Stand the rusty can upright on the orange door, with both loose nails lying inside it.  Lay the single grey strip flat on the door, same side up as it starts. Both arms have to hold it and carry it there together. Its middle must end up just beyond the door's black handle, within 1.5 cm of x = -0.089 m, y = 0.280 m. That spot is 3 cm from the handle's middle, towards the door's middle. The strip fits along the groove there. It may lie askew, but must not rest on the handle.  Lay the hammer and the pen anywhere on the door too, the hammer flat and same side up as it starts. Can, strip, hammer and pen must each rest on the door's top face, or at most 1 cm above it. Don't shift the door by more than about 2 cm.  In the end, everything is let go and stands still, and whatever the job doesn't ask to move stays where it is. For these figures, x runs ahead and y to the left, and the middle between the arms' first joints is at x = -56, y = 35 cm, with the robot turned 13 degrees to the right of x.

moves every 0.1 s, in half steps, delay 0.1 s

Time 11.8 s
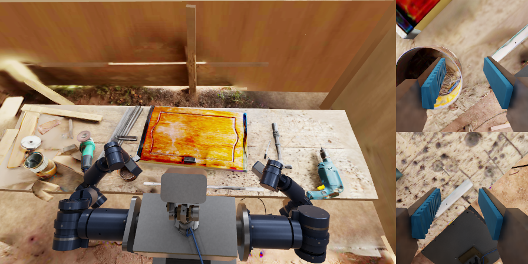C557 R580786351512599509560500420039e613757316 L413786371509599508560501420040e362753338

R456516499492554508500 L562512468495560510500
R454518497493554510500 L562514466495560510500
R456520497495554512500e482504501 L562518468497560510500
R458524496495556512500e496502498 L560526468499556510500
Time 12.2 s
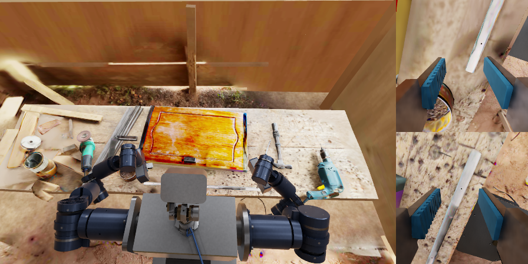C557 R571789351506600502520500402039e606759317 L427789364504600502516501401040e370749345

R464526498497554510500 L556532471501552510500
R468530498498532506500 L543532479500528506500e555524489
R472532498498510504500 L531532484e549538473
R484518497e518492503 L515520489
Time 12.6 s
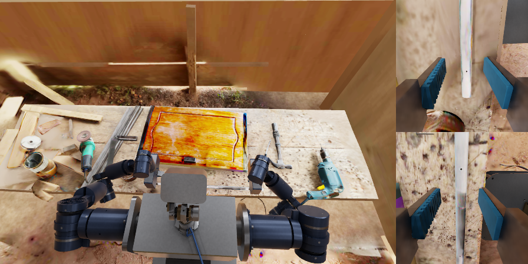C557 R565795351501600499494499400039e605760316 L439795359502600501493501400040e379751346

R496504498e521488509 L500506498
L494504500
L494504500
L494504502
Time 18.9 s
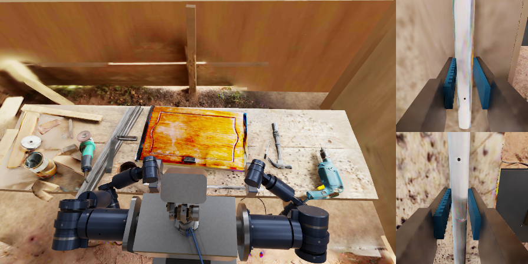C557 R563806351500600499493499400017e611760313 L440806359500600501493501400018e384760336

R500462500 L494466502
R500452500 L496456500e524496507
R500452500e504474534 L496454502e527492508
R500452502e510468539 L496454502
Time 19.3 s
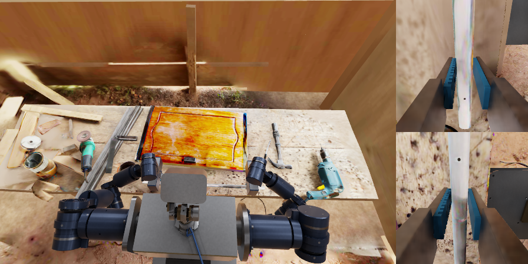C557 R563798351500600498493498400017e609758317 L440798359500600501493501400018e388759337

R500472502 L494474502
R500492500 L496496500
L496504500
L494504502
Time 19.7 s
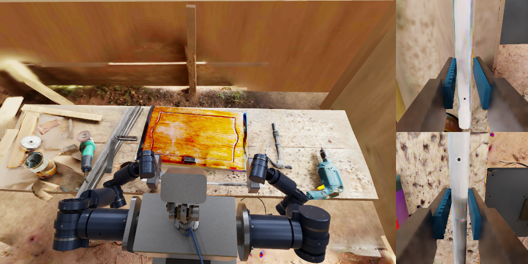C557 R563792352501600499493499400017e610753323 L440793359500600501493501400018e390757340

L494502500
L496502500
L496504502
L496504500
L496502500
L494502502
L494504502
L496504500
L496502500
L496502500
L496504500
L494504500
L494502502
L496502502
L496504500
L494504500
L494502502
L496502500
L496504500
L496504500
L496502500
R493488518 L489490523
R484476535500502500490 L480480543
R475474558500504500490 L472476570500502502490
R472474574e487444559 L469476586e459442554
R467484580502504500490e485442557 L463488596500502502490e451436553
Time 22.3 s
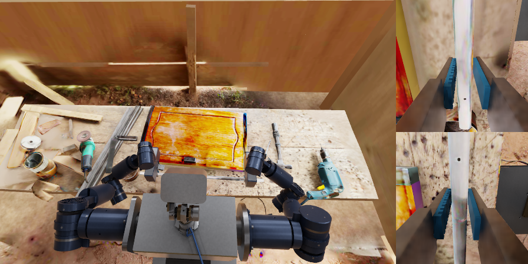C557 R559788363501600498492498400017e606748330 L435787372500600501491501400018e387750346

R467494586 L462498602
R465496586500504500490 L462500604500502502490
R465498586 L460500604500502502490
R465504586502504500490 L460504602502502502490
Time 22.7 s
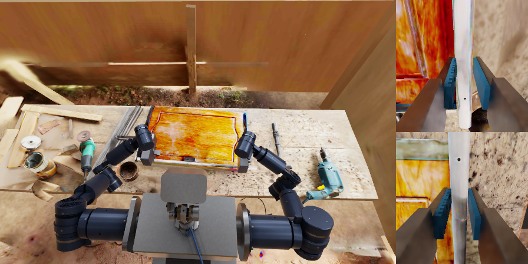C557 R551787381500600498489498401017e598738339 L428787394499600500488500401018e381739355

R465508584e431470524 L464510598
R477534553e446498505 L476536562
R487558523 L484558527
R496548508 L488550509
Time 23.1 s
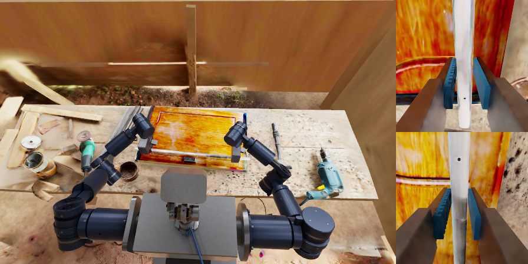C557 R547792394501600500488500401017e590734343 L424792408499600501487501401018e381734358

R500532502 L492534502
R500516500 L492518500
Re492508496 L492506500
Re492506496 L492502502
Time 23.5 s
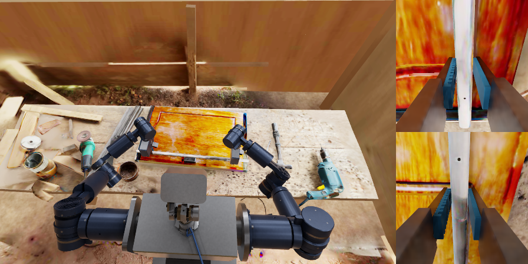C557 R547798394501600500488500401017e589737341 L424799408500600501488501401018e381736357

L494502500
L496502500
L496502500
L496502502
L494502502
L494500500
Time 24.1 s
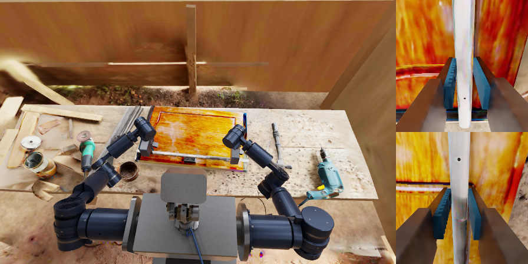C557 R547798394501600500488500401017e588737341 L424799408500600501487501401018e381736357

L496500500
L496502500
L496502500
L496502500
L496502500
L494502502
L494500502
L496500500
L496502500
L496502500
L496500500
L494500502
L494502502
L496502500
L496500500
L496502500
R500500500500502500519 L496502500498500500523
R500500500500502500519 L496502500498500500523
R500500500500500500512 L494500502500500500515
L494500502
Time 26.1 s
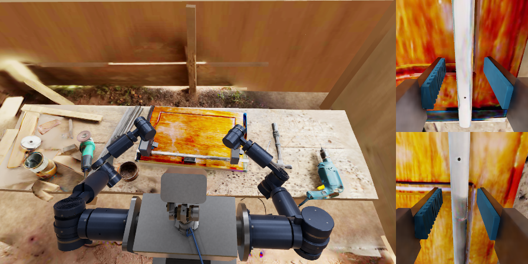C557 R547798394501600500488500401036e588737341 L423799408500600501487500401040e381735357

L496502500
L496502500
R502476500 L494474500500496500500
R504452502 L492448498500494498500
R535446514500480492500 L457444482499480482500
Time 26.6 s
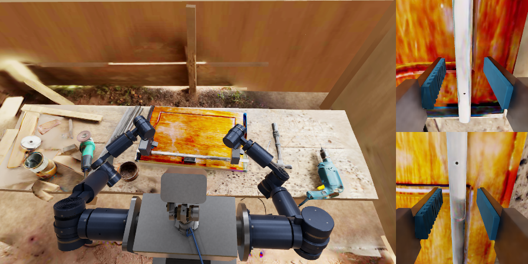C557 R547796394502600499488499401036e588736342 L423795408501600501487501401040e378736356

R563448522499458486500 L426446464498468470500
R582468531501450482500e521480509 L397472452500462466500
R594488535503446480500e528498500 L387496444504458462500
R596496535507444482500 L391508446506462466500
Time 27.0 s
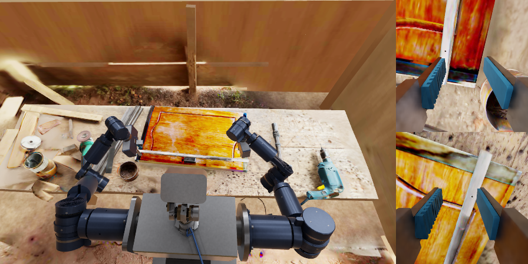C557 R563786400514599502527499404036e594730344 L404786398527596506516501401040e357743342

R600500536509444481500 L401512452506466470500
R600500536511444481500 L430522466503480484500
R598500536513444483500e568522470 L459534478498494496500
R598502536513444485500e574528460 L481520491
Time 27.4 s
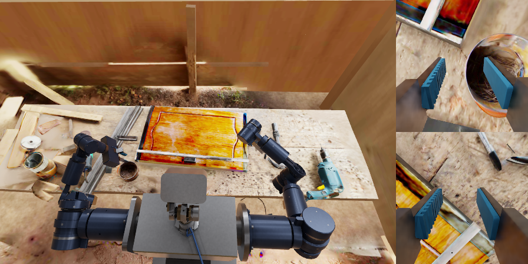C557 R582786407522596517563499422036e606731341 L389789391539591514531501405040e344751324

R598504534515444485500 L494506496
R592516531515454489500
R584528529514462493500
R551538517506480498500
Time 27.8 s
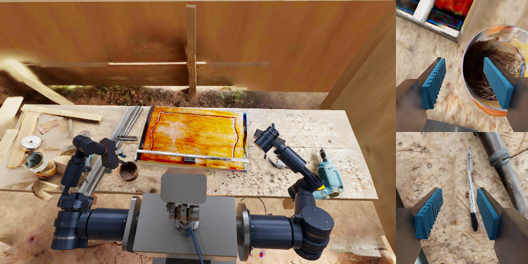C557 R603789415519591538590499457036e623737331 L388791390540591513531500405040e343752322

R518544503e497526482
R502526500e489522491
R498508500
hold
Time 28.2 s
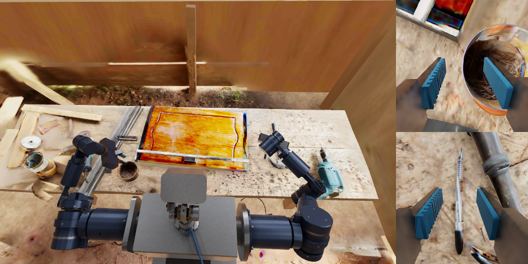C557 R606795415519591538591499458036e626740327 L388791390539591513531500405040e343752322

hold
hold
L504518502
L508534504502500500500
L506544504
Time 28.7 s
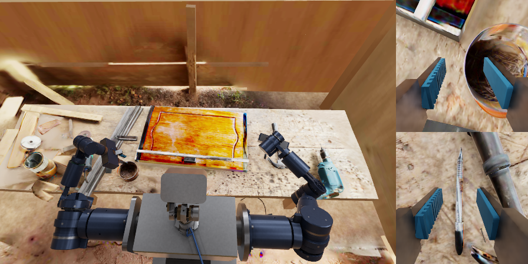C557 R606795415519591538591499458036e626740327 L389794391539591514532501405040e344753321

L504548502
L502538500
L500526498
L500512500
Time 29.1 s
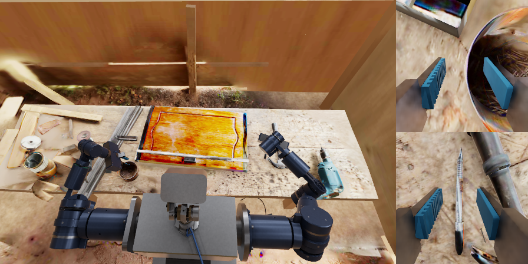C557 R606795415519591538591499458036e626740327 L389802391539591514532501405040e345755318

hold
hold
hold
hold
L500500500502500500460
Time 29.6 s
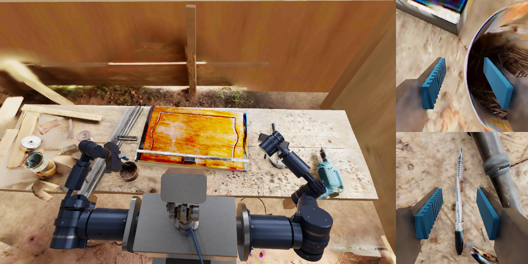C557 R606795415519591538591499458036e626740327 L389802391539591514532501405040e345756318

L500500500502500500460
L500502498500500500479
L500500500500500500495
L500500500500500500495
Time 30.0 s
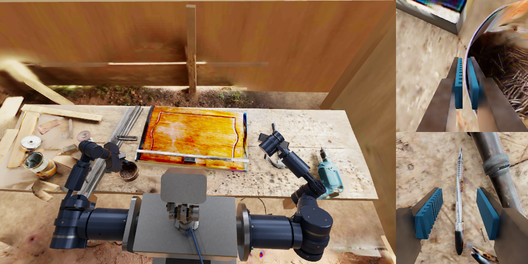C557 R606795415519591538591499458036e626740327 L389803391539591514532501405006e345756318

L500500500500500500495
L500488500
L500474500
L500458500
L500448500
L500446502
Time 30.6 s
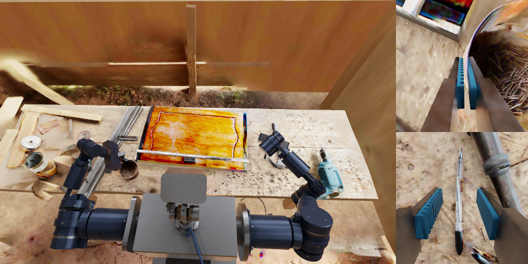C557 R606795415519591538591499458036e626740327 L390795391540591515531502405004e344754320

L500446502
L500470500
L498492500
hold
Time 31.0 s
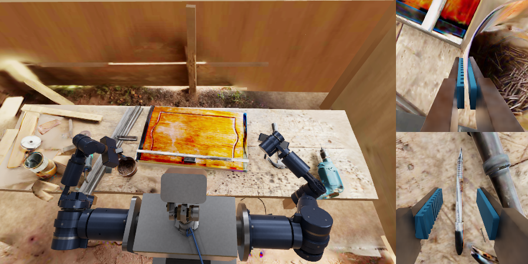C557 R606795415519591538591499458036e626740327 L390788392540590515531502405004e344751323

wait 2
L521492509498494500497
L541484520498490500497
L566480532500486500497
L583478541502480500497
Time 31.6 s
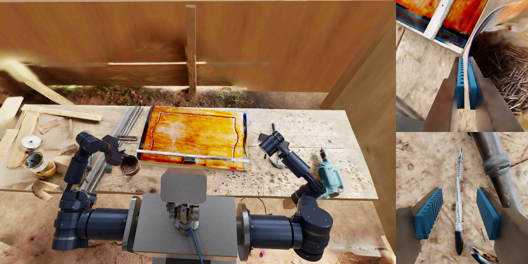C557 R606795415519591538591499458036e626740327 L395786394538591516537500407004e348751327

L597484546502478500497
L605492552500476500497
L609496554502476500497
L611496552502476500497
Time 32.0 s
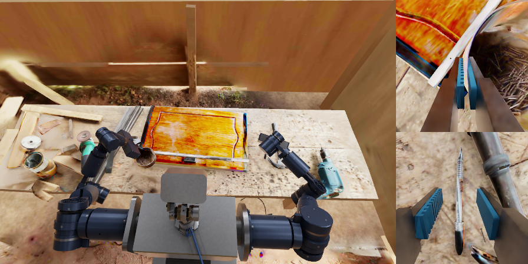C557 R606795415519591538591499458036e626740327 L416783404535591523554501416004e363752338

L609498552500476500497
L609496554502476500497
L611496554502476500497
L611498552500476500497
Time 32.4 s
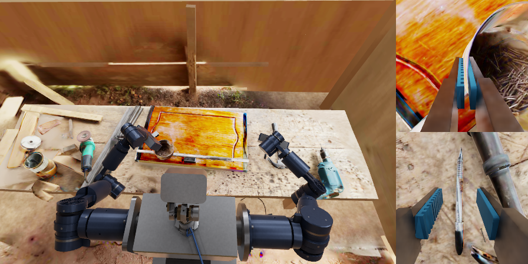C557 R606795415519591538591499458036e626740327 L440783416529591529569501428004e383749346

L609496552500476500497
L611496552502476500497
L607502548502482500497
L603508546502486498497
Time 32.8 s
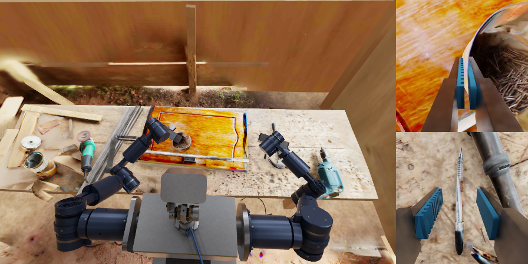C557 R606795415519591538591499458036e626740327 L463784427523591534582501442004e404740352

L570530534500492498497
L541548518
L516546507
L502534500
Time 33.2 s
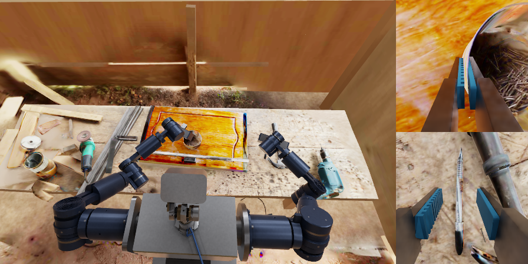C557 R606795415519591538591499458036e626740327 L477793433522591535584500446004e415732354

L500516500e490500505
Le490496507
hold
hold
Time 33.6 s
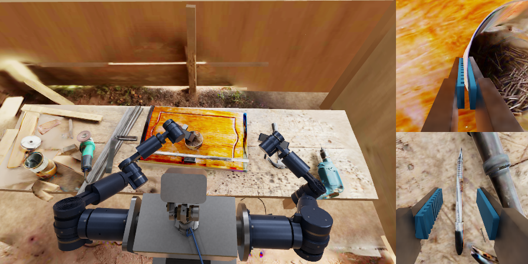C557 R606795415519591538591499458036e626740327 L478794433523591536584500446004e415732354

hold
R498514498 L500500500500500502537
R496528496 L500502500500500502537
R496536498 L500486500500500500523
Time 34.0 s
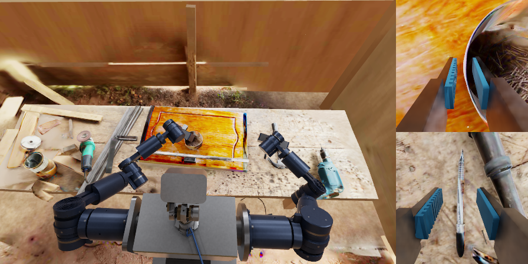C557 R606796416519590538591499458036e625740326 L477795433522591535584501446027e415732354

R498542498 L500470500
R500532498 L496450496
R500522498 L489436491e477490513
R500510500 L464440470e452518507
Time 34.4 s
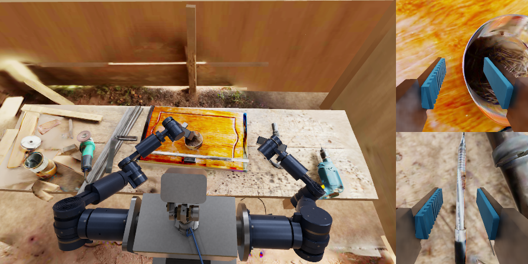C557 R605804415519590538591499458036e625743325 L476784432522591536584501446040e412732355

L445446449
L426470436
L422482430
L424496434
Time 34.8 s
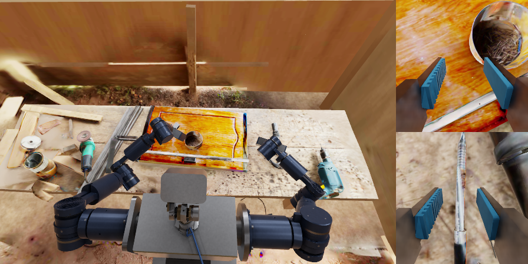C557 R605805415519590538591499458036e624743325 L464776421523591536584501446040e402738354

L435496442
L449496453
L460498464
L479500481
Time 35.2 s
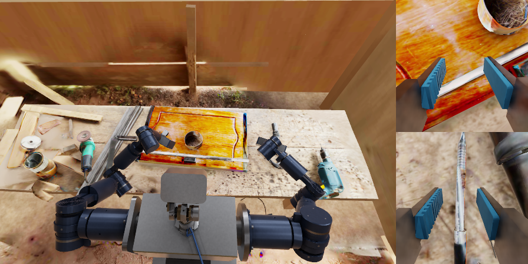C557 R605805415519590538591499458036e624743325 L451774410522591536584501446040e392747349

L494502494
hold
hold
R500502500500500498464
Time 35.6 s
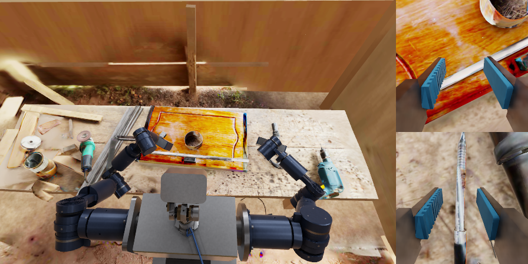C557 R605805415519590538591499458036e624743325 L449774408522591536584501446040e391748348

R500500500502500498464
R500500500500500500483
R500500500500500500490
R500500500500500500490
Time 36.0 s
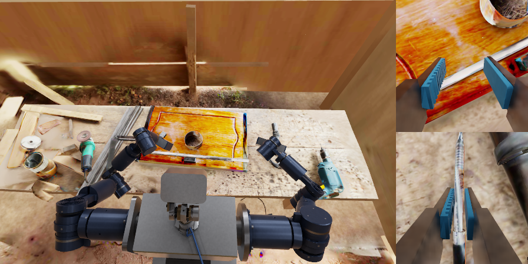C557 R605805415520590539591498458011e624743325 L449774408522591536584501446040e391748348

R500500500500500500490
R500480500
R500462500
R500446500
R500432500
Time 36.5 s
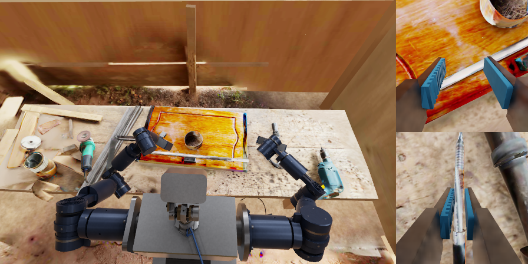C557 R605800415520590538591498458011e625742325 L449774408522591536584501446040e391748348

R500460500
R500492500
hold
hold
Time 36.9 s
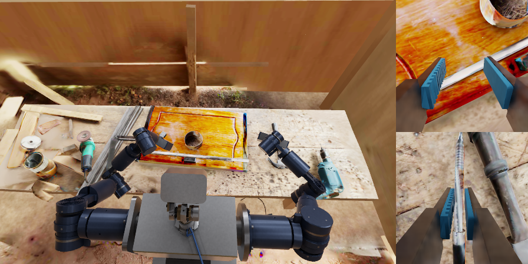C557 R605792416519590539591499458011e625739328 L449774408522591536584501446040e391748348

R476492503500496500490
R452486507500492500490
R424486508500488500490
R405486514500484500490
R389492516500482500490
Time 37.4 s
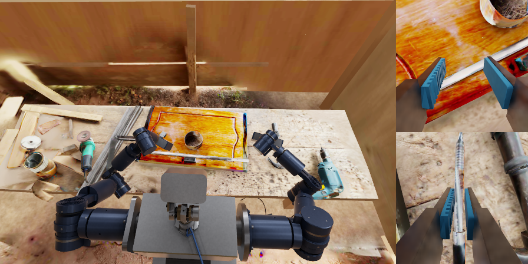C557 R593791417517590540593498464011e619739331 L449774408522591536584501446040e391748348

R379496515500482502490e422506531
R377498517500480502490e415506527
R375500515500480500490
R375498515500480500490
